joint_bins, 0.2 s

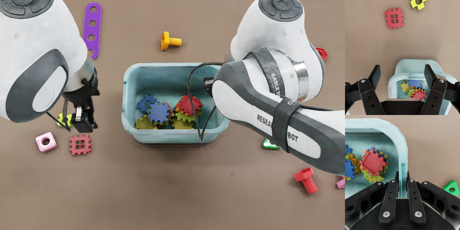R joints 15 9 12 -117 5 129 22, 507 -110 100, -1 12 -99, 6 -99 -12, 14. L joints -11 -12 -18 -129 -7 118 -116, 431 185 170, -2 -5 -100, 100 8 -2, 77. Camera 150 0 856, 38 2 -93, 6 -100 1

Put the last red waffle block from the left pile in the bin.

128 128 128 128 128 128 128 0 130 120 132 121 125 127 131 225
